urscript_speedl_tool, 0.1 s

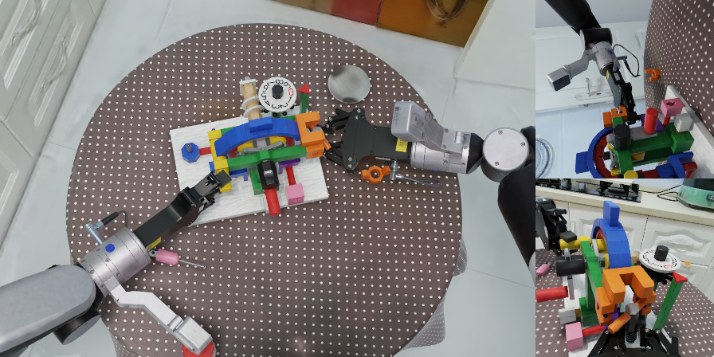R 71 986 396, -96 20 20, 17 -15 97, 14. L -65 953 314, 75 13 65, -15 99 -3, 16. Camera 1075, 0 95 32, 100 0 0

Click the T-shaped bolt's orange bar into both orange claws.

speedl(in_tool([0.009, 0.006, 0.023, 0.00, 0.00, 0.00]), a=5) # right
rq_move(255) # right
speedl(in_tool([0.001, 0.005, -0.002, 0.00, 0.00, 0.00]), a=5) # left
rq_move(255) # left
